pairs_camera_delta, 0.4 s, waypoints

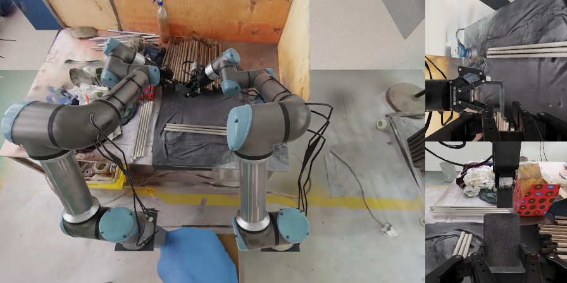R -132 -257 1148, -70 33 63, 0 -89 46, 57. L -193 -283 1102, 71 32 63, -70 33 63, 34. Camera 1061, -1 -46 -89

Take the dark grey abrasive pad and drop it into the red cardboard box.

R: position x=+0 y=+0 z=+0 rotation rx=+0.0 ry=-0.1 rz=+0.0 grip=-22 | L: position x=+18 y=+10 z=+17 grip=-34
